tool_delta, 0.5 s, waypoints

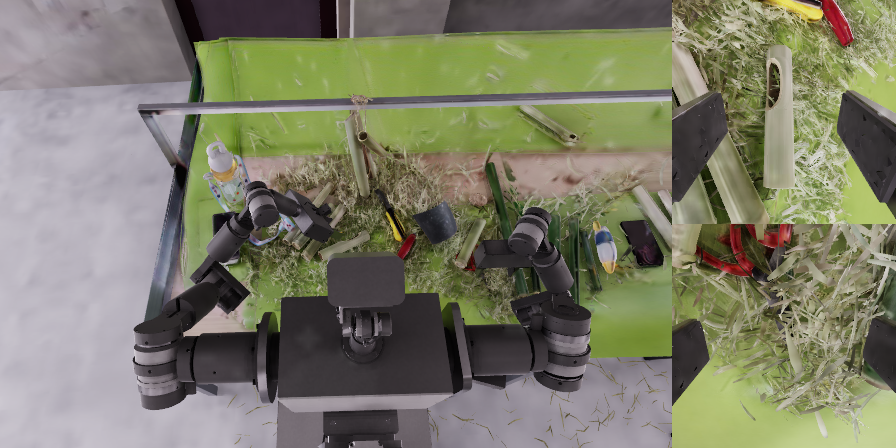R 446 1129 462, -1 100 -2, 100 1 3, 86. L -23 1072 578, 60 80 10, 48 -25 -84, 62. Camera 1203, -1 88 48, 100 1 0

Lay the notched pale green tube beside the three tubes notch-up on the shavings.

L502498516499500501484
